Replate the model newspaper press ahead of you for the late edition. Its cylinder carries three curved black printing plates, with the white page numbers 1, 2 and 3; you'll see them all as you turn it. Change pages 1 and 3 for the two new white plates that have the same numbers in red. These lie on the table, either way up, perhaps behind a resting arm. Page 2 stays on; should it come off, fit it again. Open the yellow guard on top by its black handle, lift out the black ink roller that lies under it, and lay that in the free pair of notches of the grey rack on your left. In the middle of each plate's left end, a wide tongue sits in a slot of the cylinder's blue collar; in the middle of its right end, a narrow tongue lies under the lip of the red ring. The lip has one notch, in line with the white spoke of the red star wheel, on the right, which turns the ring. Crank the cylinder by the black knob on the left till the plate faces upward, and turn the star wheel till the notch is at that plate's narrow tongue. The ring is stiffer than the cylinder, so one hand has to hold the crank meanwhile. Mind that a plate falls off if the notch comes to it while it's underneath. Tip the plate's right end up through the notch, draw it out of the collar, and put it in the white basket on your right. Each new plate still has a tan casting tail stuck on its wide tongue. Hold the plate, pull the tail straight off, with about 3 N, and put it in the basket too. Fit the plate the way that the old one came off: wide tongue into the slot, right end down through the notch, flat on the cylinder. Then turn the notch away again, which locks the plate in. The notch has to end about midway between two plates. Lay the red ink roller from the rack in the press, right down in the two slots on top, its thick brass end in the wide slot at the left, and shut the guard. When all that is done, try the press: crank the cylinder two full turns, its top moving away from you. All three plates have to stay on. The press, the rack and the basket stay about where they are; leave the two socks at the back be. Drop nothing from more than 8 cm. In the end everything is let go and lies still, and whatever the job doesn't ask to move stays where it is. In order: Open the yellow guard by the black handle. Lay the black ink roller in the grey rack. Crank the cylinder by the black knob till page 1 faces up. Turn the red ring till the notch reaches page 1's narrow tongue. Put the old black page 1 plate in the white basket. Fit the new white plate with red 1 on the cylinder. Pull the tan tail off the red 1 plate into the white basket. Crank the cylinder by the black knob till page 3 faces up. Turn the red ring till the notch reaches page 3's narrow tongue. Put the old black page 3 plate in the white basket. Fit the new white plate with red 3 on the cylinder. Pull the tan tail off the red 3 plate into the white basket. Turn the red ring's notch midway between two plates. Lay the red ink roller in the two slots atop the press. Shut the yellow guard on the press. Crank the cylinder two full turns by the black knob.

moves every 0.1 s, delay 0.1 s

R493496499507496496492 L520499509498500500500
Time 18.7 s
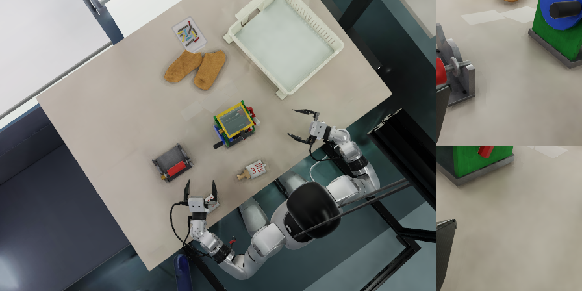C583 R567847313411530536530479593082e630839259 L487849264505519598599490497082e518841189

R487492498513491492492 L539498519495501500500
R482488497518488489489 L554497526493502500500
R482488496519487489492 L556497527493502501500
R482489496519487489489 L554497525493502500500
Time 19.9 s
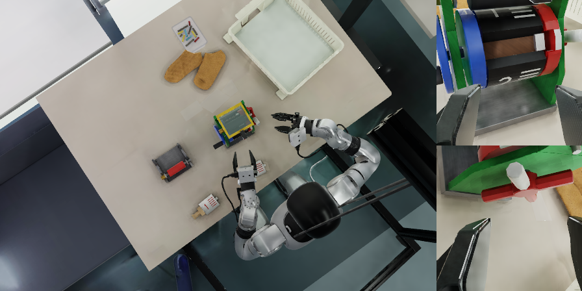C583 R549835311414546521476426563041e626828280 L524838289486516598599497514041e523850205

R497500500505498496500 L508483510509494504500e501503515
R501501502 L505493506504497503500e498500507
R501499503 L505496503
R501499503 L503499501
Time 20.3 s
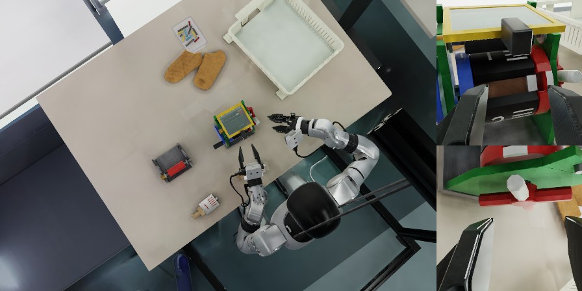C583 R547835310415549520470424557039e625826283 L526832293478505598598500522036e524851210

R501498503 L502499500
R501498503 L502499500
R501498503 L503499500
R501498503 L503499501
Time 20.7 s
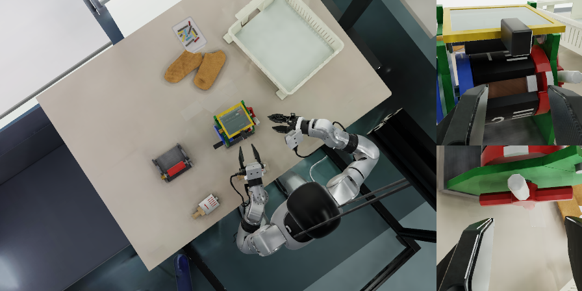C583 R547835310415549521470424558039e625826283 L526832293478505597598500522036e524851210

R500498503 L503499501
R500498503 L502499501
R500497503 L502499500
R500497503 L502500500
R500497503 L502499500
R500497503 L503499501
R500497503 L502499501
R500497503 L502499501
R500497503 L502499500
R500497503 L503499500
R500497503 L503499500
R501498502 L503499501
R501498502 L503499500
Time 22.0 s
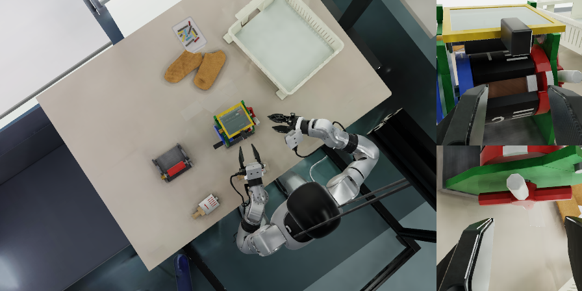C583 R547835310415549521470424557039e625826283 L526832293478505597598500522036e524851210

R501499502 L502499500
L502499500
L503499500
L502499500
L502499500
L499494509508493503500
L496488517515486506500
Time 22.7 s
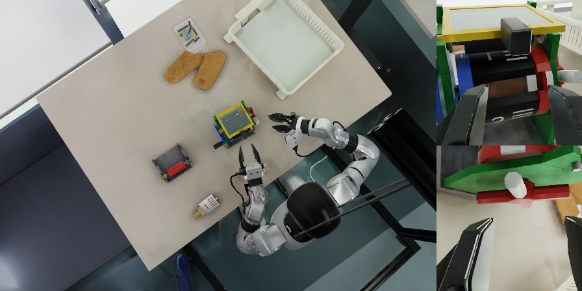C583 R547834310415549521470423557039e625826283 L525832293477504597597501523036e525852211

L496485522520481508494
L496483522521481510494
L499488515514488507500
L501493509507495504500
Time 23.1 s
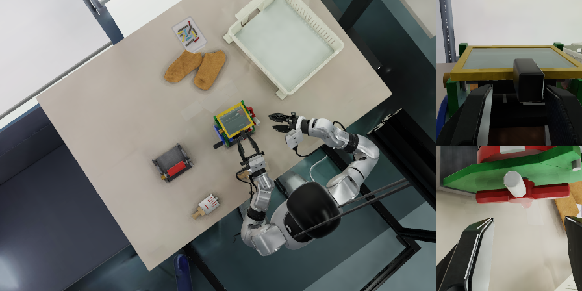C583 R548834311415549522470423557039e625826283 L522828301457481589590501544031e528853218

L503496503503500502479
L504495502502501501479
L503495500502500501489
L501495499502499501495
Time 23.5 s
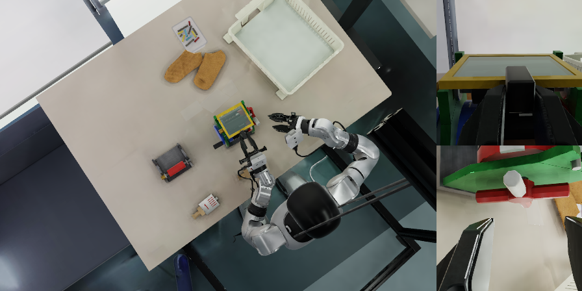C583 R548834311416549522470423557039e625826283 L523828302457478588590502545015e529853220

L501495499502499501495
L501495499502499501495
L500489500502499501504
L500482500
L499473502501499500500
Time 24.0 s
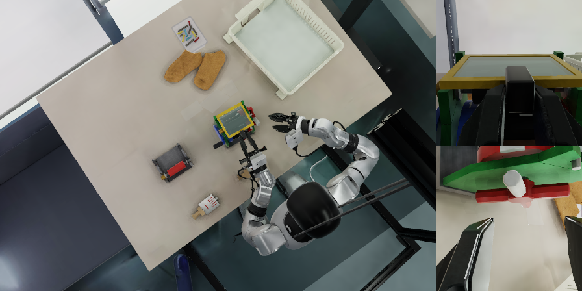C583 R548834311416549522470423557039e625826283 L522827302456479587589502545015e529853221

L499465504
L498463508
L496464511
L493465516
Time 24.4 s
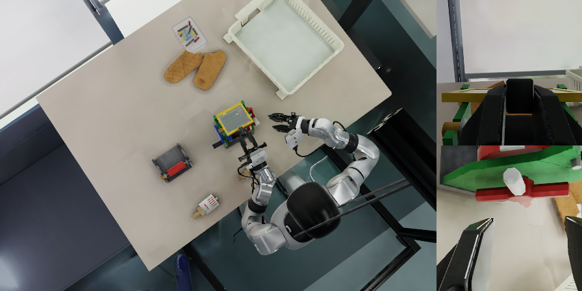C583 R548834311416549522470423557039e625826283 L521817305455478586588502547014e529851228

L491468519500501499500
L488472523
L486476526
L484480529499501500500
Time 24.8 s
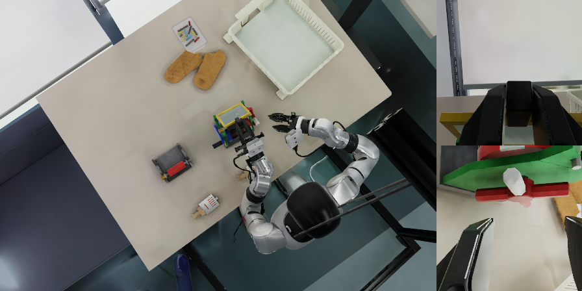C583 R548834311416549522470423557039e625826283 L517806312455478586589501547014e528846240

L483485531
L482490532
L482495531499500499500
L483500529
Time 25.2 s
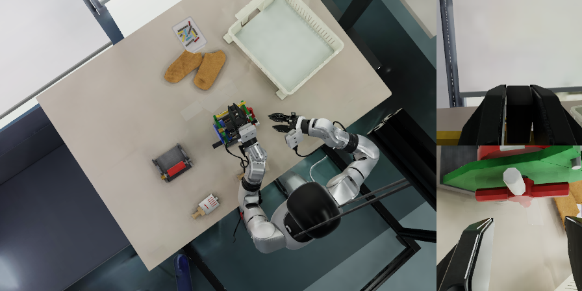C583 R548834311416549522470423557039e625826283 L511800323456479587589501546014e525839248

L484503527
L487505523
L488506519
L491505513
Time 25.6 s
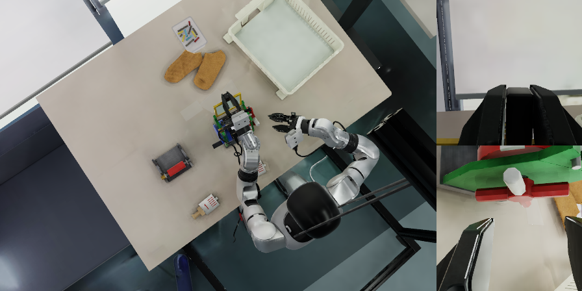C583 R548834311416549522470423557039e625826283 L507801332456479587589500545014e524834252

L493505510
L496503506498500501524
L497503503497499501524
L499505502497500500514
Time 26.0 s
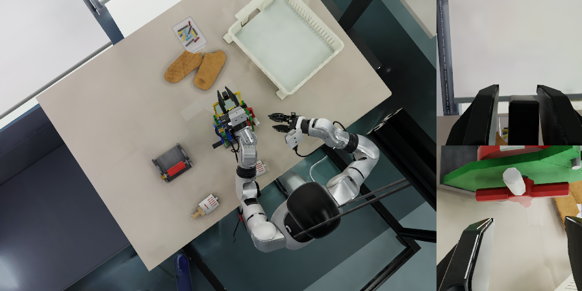C583 R548834311416549522470423557039e625826283 L505801334456478587589499545029e523833253

L500505502
L500504502
L501505502497500500500
L501505502497500500500
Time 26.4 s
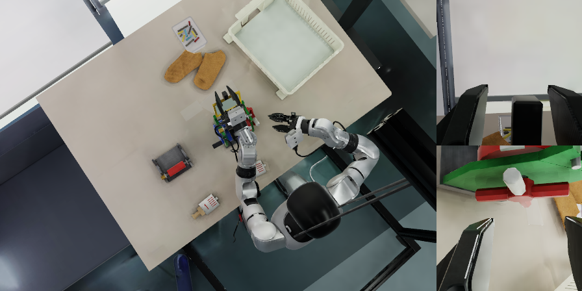C583 R548834311416549522470423557039e625826283 L504801334455478587589499546037e523833253

L502493500497500500500
L503482497497500500500
L514486479
L526492462
L524496470501502502500
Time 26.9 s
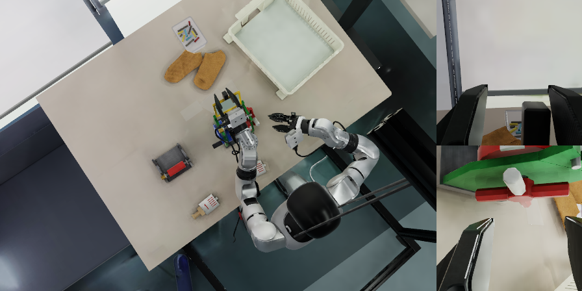C583 R548834311416549522470423557039e625826283 L505800330453482586588500548037e523833253

L517492487501502503500
L510493499501502502500
L508495501
L507495502
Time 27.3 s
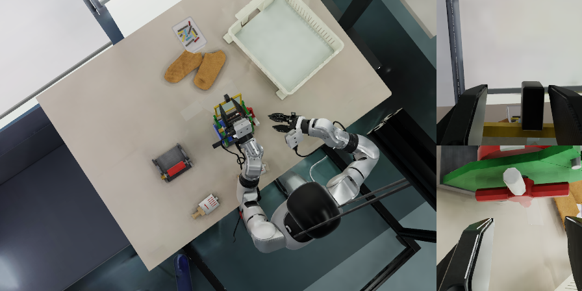C583 R548834311416549522470423557039e625826283 L508799324453481586588501548037e524837250

L507496502
L507496502500503501500
L507496502501503501500
L507496502e505500502
L507495502
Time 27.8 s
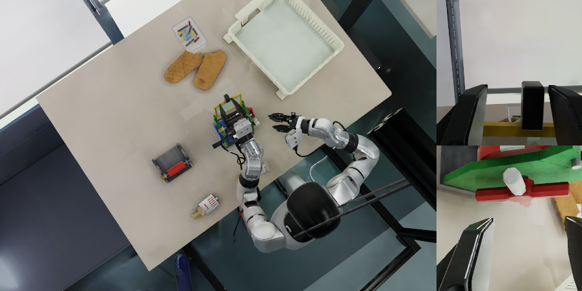C583 R548834311416549522470423557039e625826283 L508800324453481586588501548037e524837250

L505495501
L504496501
L505496501
L505496501
